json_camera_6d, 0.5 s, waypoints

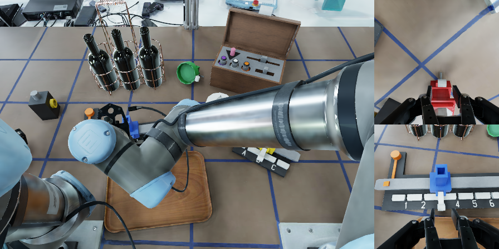R -178 65 696, -6 12 99, 99 -14 8, 36. L -519 96 690, -19 38 91, -65 64 -40, 45. Camera 702, -1 -54 -84
{"right": {"position": [-0.178, 0.065, 0.696], "rotation": [-0.150, -0.982, 0.112, 0.987, -0.142, 0.077], "gripper": 0.036}, "left": {"position": [-0.519, 0.096, 0.690], "rotation": [0.732, 0.669, -0.125, -0.654, 0.641, -0.402], "gripper": 0.045}}

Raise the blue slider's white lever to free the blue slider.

{"right": {"position": [-0.177, 0.068, 0.700], "rotation": [-0.143, -0.983, 0.115, 0.988, -0.135, 0.070], "gripper": 0.036}, "left": {"position": [-0.519, 0.096, 0.690], "rotation": [0.732, 0.669, -0.124, -0.654, 0.641, -0.402], "gripper": 0.044}}
